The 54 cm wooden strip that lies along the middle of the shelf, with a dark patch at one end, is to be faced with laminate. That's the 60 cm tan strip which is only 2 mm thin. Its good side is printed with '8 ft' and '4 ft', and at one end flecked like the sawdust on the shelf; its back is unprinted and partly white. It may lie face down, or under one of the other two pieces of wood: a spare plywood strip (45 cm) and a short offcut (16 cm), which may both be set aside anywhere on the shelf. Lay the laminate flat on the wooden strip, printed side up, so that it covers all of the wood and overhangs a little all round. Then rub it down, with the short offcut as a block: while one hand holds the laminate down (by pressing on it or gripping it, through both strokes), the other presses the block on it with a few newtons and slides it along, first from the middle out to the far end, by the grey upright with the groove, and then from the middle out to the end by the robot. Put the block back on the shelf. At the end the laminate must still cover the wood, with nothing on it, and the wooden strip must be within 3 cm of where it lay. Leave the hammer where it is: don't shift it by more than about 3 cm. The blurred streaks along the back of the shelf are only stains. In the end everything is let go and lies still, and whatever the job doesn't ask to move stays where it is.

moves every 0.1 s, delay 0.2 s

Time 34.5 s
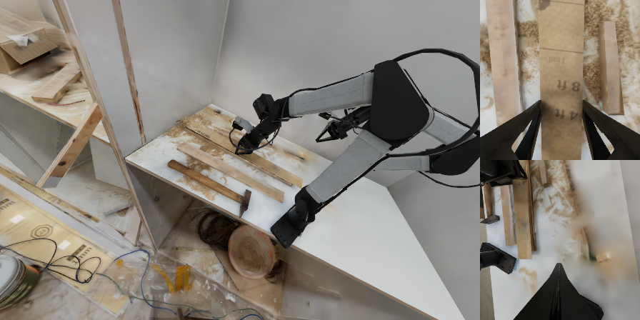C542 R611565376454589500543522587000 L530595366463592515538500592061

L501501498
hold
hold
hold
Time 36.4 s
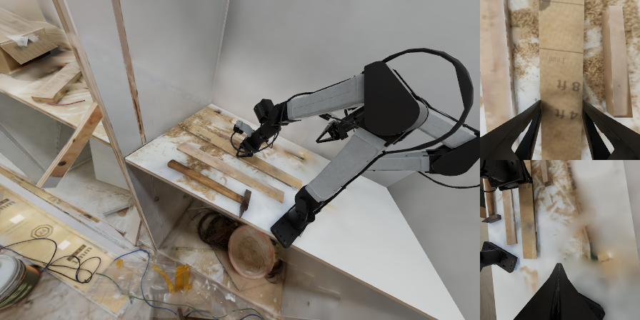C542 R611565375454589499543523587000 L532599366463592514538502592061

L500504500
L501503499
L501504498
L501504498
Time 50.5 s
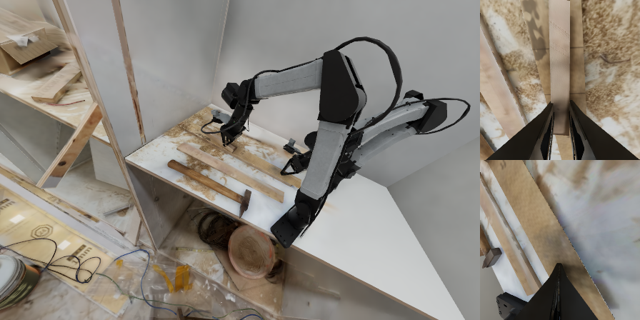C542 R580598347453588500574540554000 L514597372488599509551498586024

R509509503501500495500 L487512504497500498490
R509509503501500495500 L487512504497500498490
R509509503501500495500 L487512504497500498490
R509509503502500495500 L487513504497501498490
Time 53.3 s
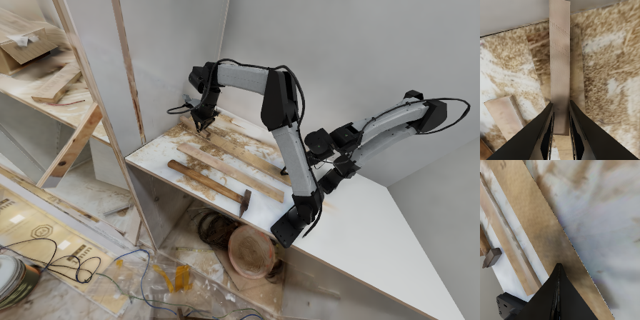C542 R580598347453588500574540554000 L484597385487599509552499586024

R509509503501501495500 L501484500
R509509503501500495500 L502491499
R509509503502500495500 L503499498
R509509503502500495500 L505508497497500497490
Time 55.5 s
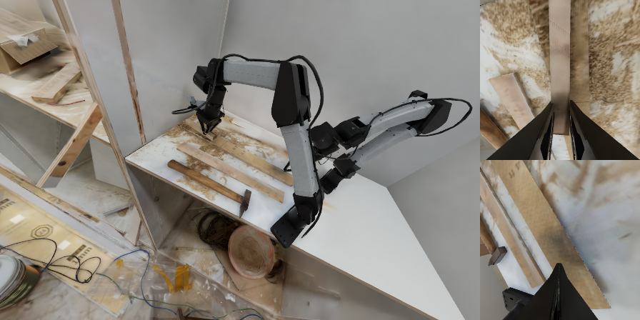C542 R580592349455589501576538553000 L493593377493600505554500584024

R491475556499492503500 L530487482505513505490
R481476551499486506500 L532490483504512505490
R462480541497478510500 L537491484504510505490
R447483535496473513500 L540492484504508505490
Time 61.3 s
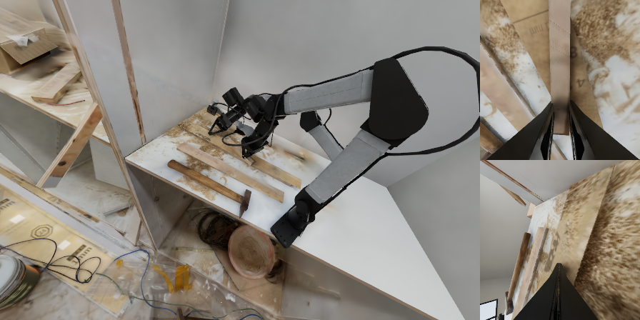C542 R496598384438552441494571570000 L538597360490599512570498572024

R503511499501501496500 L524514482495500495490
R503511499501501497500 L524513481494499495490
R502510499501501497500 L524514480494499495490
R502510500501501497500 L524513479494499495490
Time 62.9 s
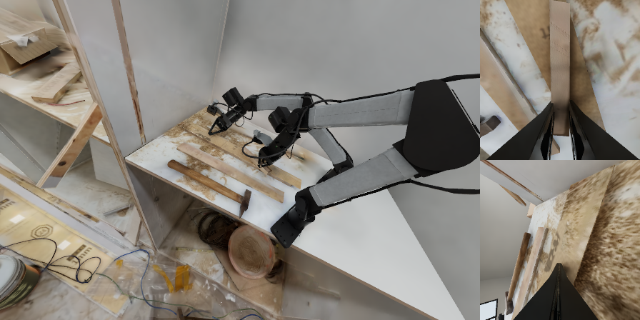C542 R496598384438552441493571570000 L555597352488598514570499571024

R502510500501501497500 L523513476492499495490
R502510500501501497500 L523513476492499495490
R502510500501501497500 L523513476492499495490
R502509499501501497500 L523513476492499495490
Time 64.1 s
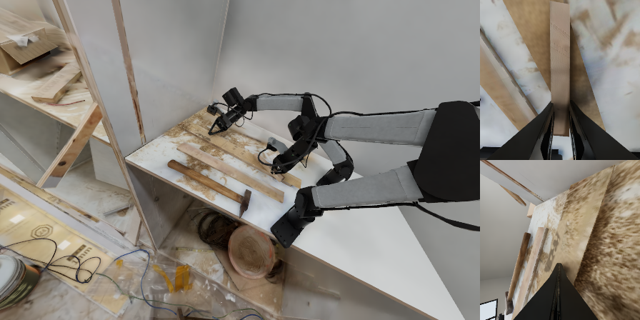C542 R496598384438552441493571570000 L569597346488598515571498570024

R502510500501501497500 L519512476492498497490
R502510500501501497500 L518512476492498497490
R502510500501501497500 L518512476491498497490
R502510500501501497500 L517512476491497497490
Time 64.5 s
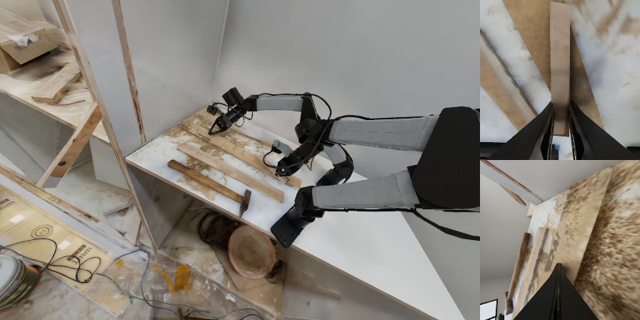C542 R496598384438552441493571570000 L574597345488598516571497570024

R502510500501501497500 L517512476491498497490
R502510500501501497500 L517512476492498497490
R502510500501501497500 L517512476492498498490
R502510500501501497500 L517512476492497498490
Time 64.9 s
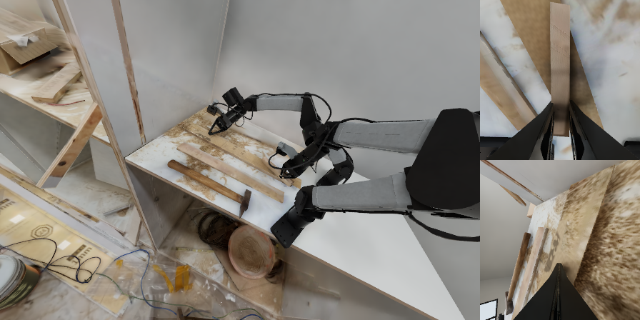C542 R496598384438552441493571570000 L579597343488598516571497570024

R502510500501501497500 L516512476491497498490
R502510500501501497500 L514512476491497498490
R502510500501501497500 L514512476491497498490
R502510500501501497500 L514512475491497498490
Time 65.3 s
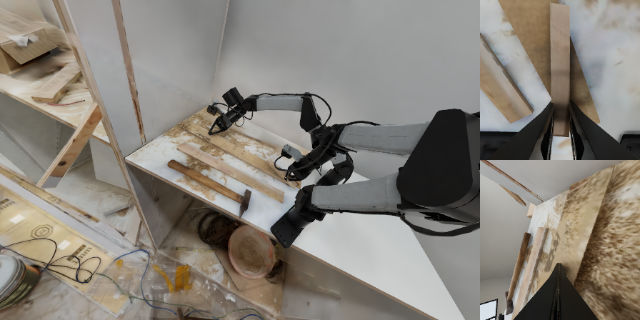C542 R496598384438552441493571570000 L584597342489598517572496570024

R502510500501501497500 L514512476491497499490
R502510500501501497500 L512512476491497499490
R502509500501501497500 L509512477491497499490
R502510500501501497500 L505512479491497499490
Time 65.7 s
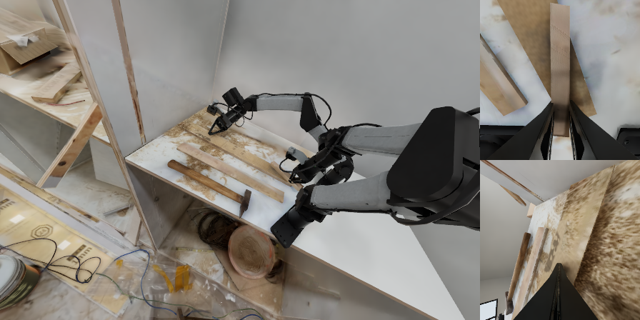C542 R496598384438552441493571570000 L588597340489598517572496570024

R502510500501501497500 L503512480491498499490
R502509500501501497500 L501506484493498500490
R502510500501501497500 L500501488494499500490
R502510500501501497500 L499493489494499500490
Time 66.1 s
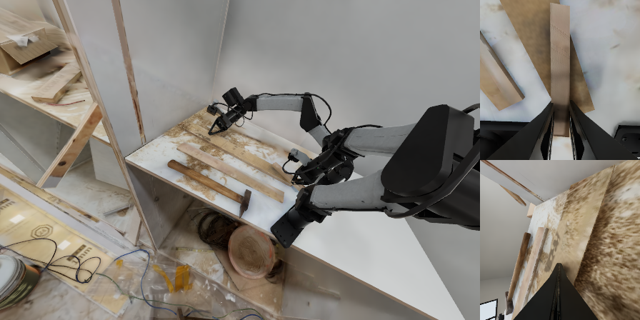C542 R496598384438552441493571570000 L590597339489598517570495571024

R502510500501501497500 L498485491495499501490
R502510500501501497500 L499487493496500501490
R502510500501501497500 L498494493496500501490
R502510500501501497500 L497502490495500502490
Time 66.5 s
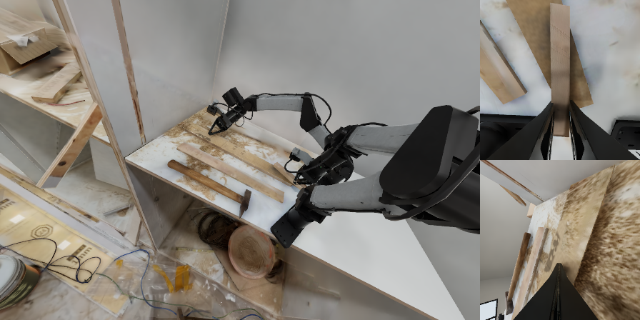C542 R496598384438552441493571570000 L591594338490598516570495572024

R502510500501501497500 L497503491495500501490
R502510500501501497500 L498503493496500501490
R502510500501501497500 L498503494496500501490
R502510500501501497500 L499503495496500501490
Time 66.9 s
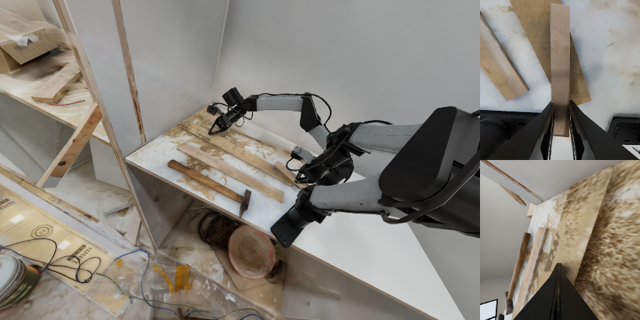C542 R496598384438552441493571570000 L591593337490598515570496572024

R502510500501501497500 L499503496497500501490
R502510500501501497500 L499502498
R502510500501501497500
R502509500501501497500
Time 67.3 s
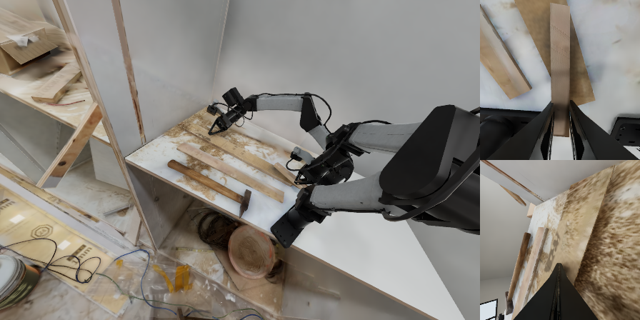C542 R496598384438552441493571570000 L591593336489599512570499572024

R502509500501501497500
R502510499501501497500
R502510500501501497500
R502499500
R502489499501500498500
R503478499501500499500
R503468498
R509458500500499502500
R515449503500499503500
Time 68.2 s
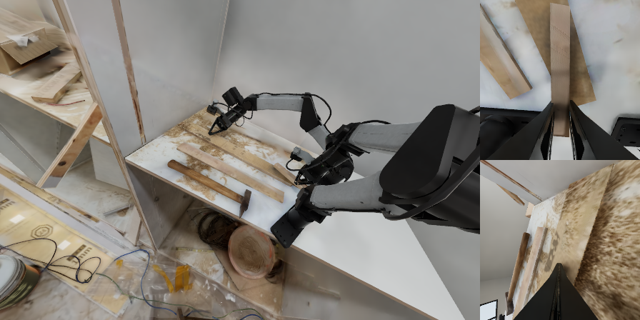C542 R496598384439554442496571571000 L591593336489599512570499572024

R532440510501499505500 L495497500
R546430516501498507500 L490494500
R556421523502499510514 L481490502
R557413526504499514506 L475487505501500499490
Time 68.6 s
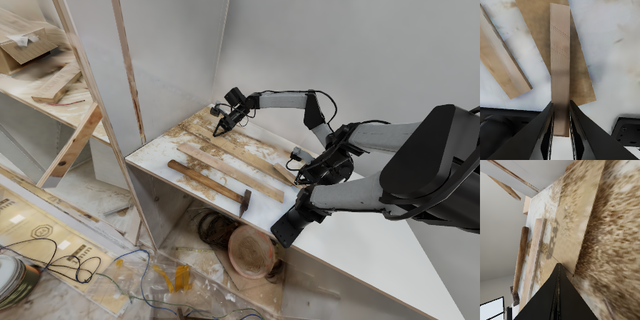C542 R504597383445559441503572570000 L590593336489599511569499572024

R559414517507499515508 L469488512501498499490
R560418506509499514500 L465492518501498500490
R563430495512501511518 L464495524500498500490
R564440489514503508515 L463497528501499500490
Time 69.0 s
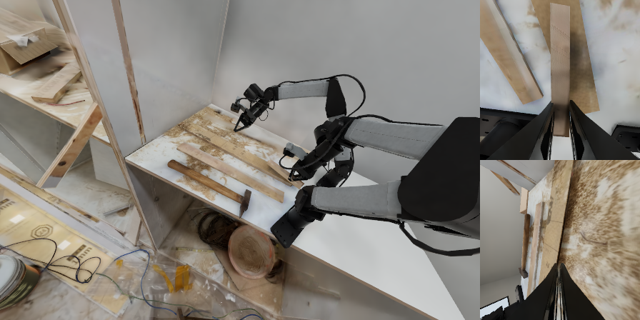C542 R526588391445563445510571570008 L581591337489599510563499577024

R565447487516505506522 L463496533503498500490
R564451489518506505515 L461496535505498500490
R565455492519508504522 L460496537505497500490
R566459492519508503515 L459497537505496500490
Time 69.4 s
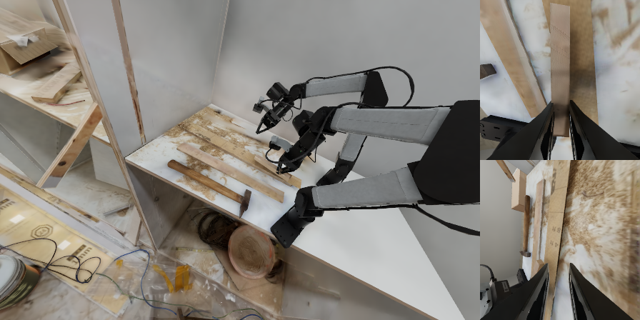C542 R551580386448571453517563576034 L568591343488599505556502583024

R567463491518509502522 L461497539505496501490
R569466489518509501515 L463497540505496501490
R571469488517509500522 L469497542504496501490
R572471487516509499515 L474498543504496501490
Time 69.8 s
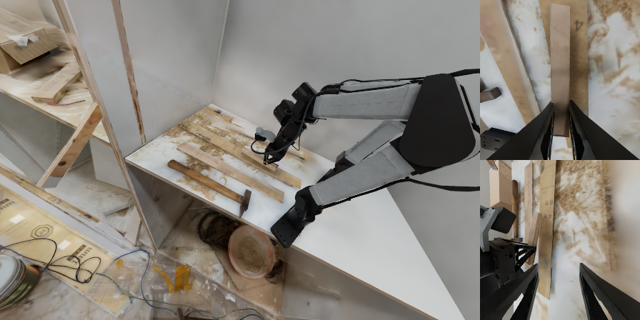C542 R575574382450581470528548583062 L556591353489599505550501587024

R569475486515508499520 L483499544504497501490
R567479485514507498512 L489500543503498501490
R554483486511505499512 L495500543503498501490
R541485488509503500506 L499500543503498501490
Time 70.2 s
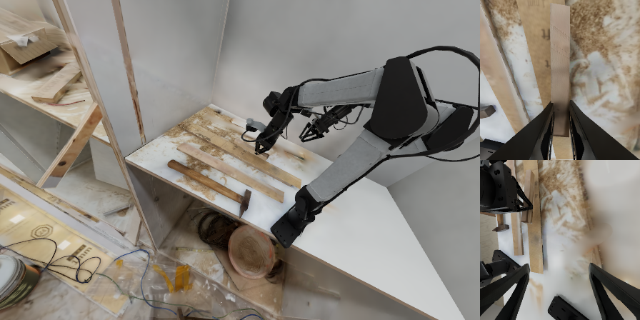C542 R598569379453588489540532586089 L548591365488599506547501588024

R522488491506501502500 L501503536502498501490
R509489493504499505500 L500506529
R500489496504499507500 L499511519
R496487498504499509500 L499514513
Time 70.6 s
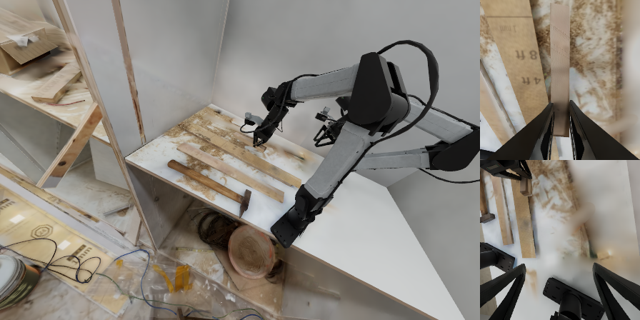C542 R612568376459591498546523586097 L548592377488599507547499588024

R494486499505499510500 L498517509
R493485499505499510500 L498519508503499502490
R493487499504498510500 L498520505
R493489499503499508500 L499520503
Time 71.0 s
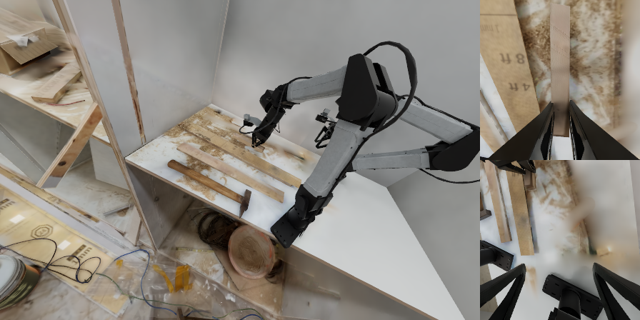C542 R613568376461592498547522586097 L548596380489599507546499589024

R493492500501499506500 L498516504
R494496500500499503500 L498512503
R496497501 L499510503
R498498501 L499510502
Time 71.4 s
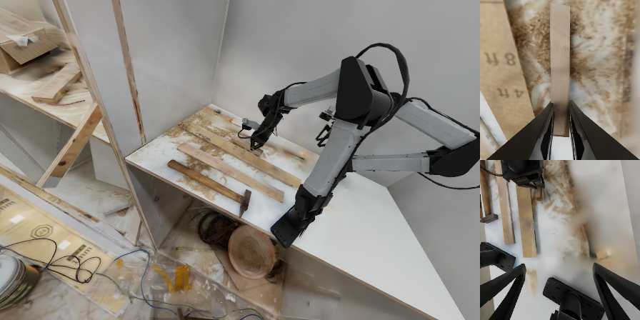C542 R612565375455589500544522587097 L548600380488599507546499589024

R499498501 L500509501
L500509499
L501508498
R500498501 L501508498
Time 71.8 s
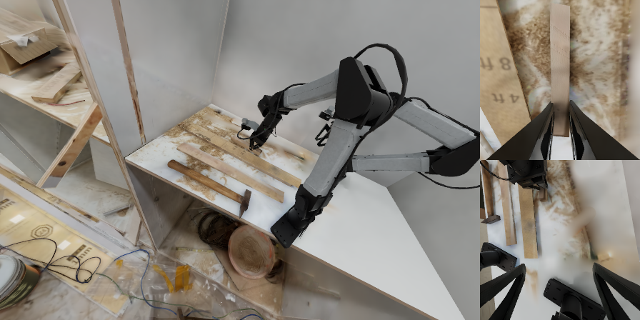C542 R612565375454589500544523587097 L547601382487599509546498589024

L501508498
L501508497
L501507497
L501506497
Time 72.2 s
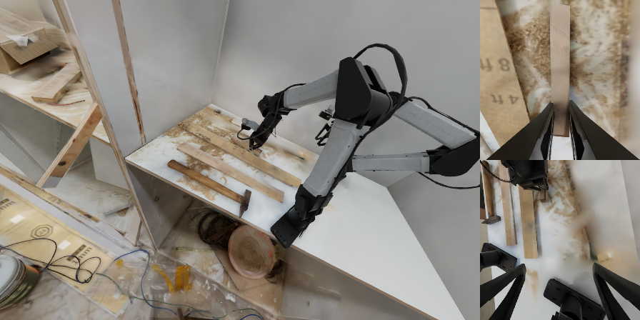C542 R611565375453589500544523587097 L547601382487599510546498589024

L501505497
L502504497
L502503496
L502503496
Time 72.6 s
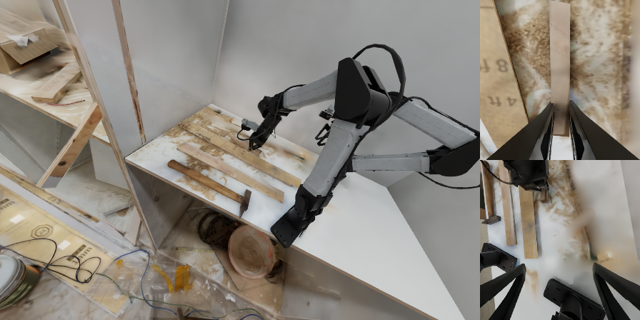C542 R611565375453588500544523587097 L547602382486599510546498589024

L502503497
L502503497
L502503497
L502503497
L501503497
L501503497
L501503497
L501500497498500499523
L501498497498500499523
L501496497498500499520
L499490501
L499477502
L499466502
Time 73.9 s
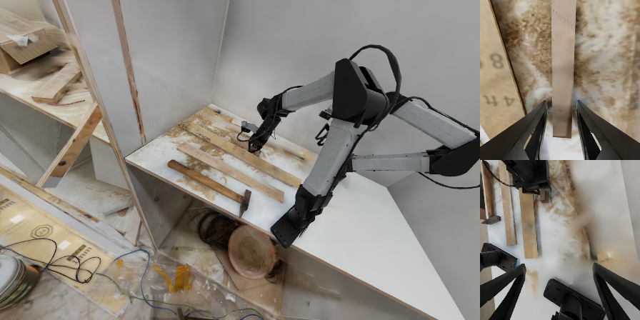C542 R611565375453588500544523587097 L548604381488599507546499589045

L494445499502500501505
L487426499505500502505
L481414494507501503510
L476413487507501504508
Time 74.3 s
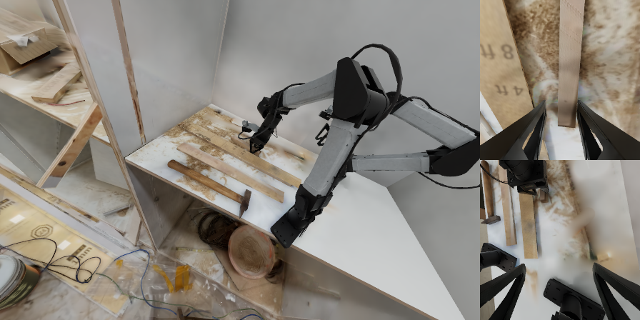C542 R612565375454589500544523587097 L549600378490600501545503589049

L479428483505502503507
L485443484503503502500
L492460490503504502500
L496469497505504503500
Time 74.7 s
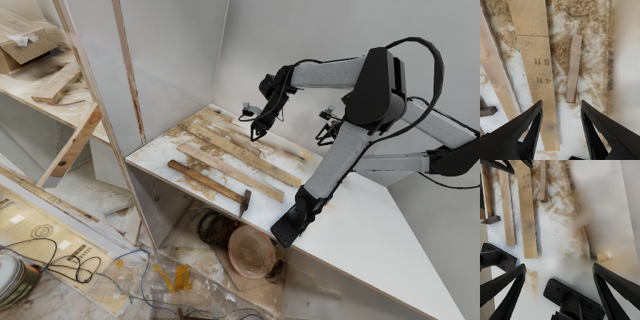C542 R612565375454589500544523587097 L542581375489599504543501590059

L497473501506503504500
L495473505508502504500
L494473506508502505500
L494474507508502505500
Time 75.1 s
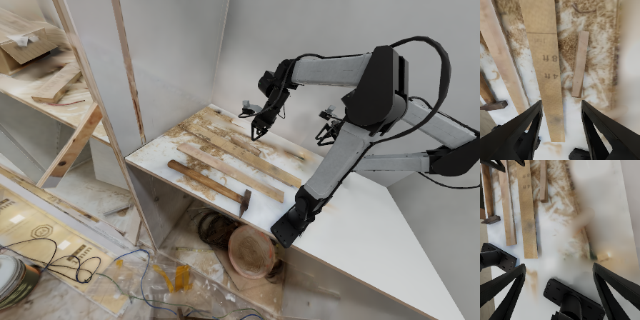C542 R612565375454589500544523587097 L542579372491600501544503590059

L494476507508502505500
L495484505505501503500
L497494502
L498500500
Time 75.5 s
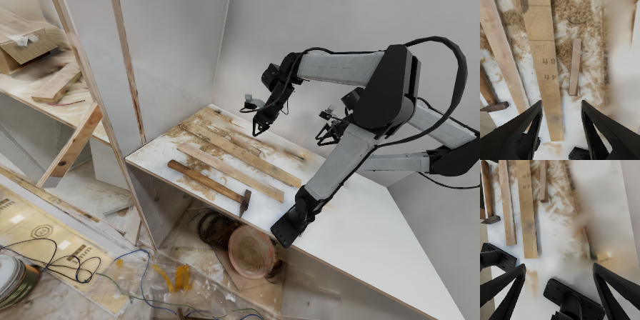C542 R612565375454589500544523587097 L542573373488599507546499589059

L499503499
L499503500
L499503500
L499502500
L499502500
L499502500
L500502500
L500502500
L500502500
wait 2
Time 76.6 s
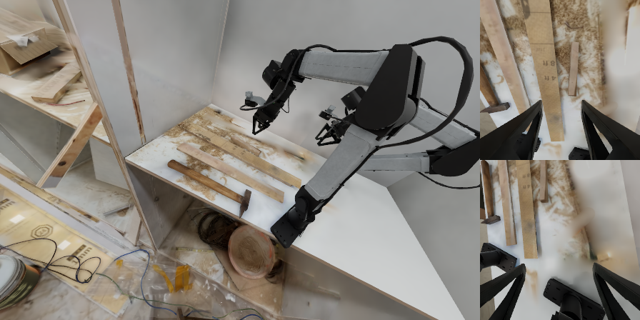C542 R612565375454589500544523587097 L541572374488599508546498589059

hold
hold
hold
hold
